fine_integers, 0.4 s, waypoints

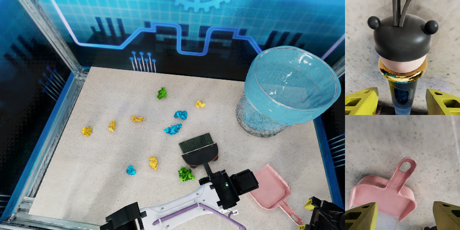R 208 -403 111, 8 12 -99, -91 41 -2, 53. L 293 -137 25, 32 -2 -95, -46 87 -17, 46. Camera 174 -8 763, 45 7 -89, 13 -99 -1
20756,-40304,11089,-16317,25267,846,5349,29341,-13699,2496,-7191,27338,-1440,4553

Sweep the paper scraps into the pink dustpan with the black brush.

21335,-41171,10751,-20257,21124,-1654,5410,29345,-13708,2498,-7193,27332,-1462,4466
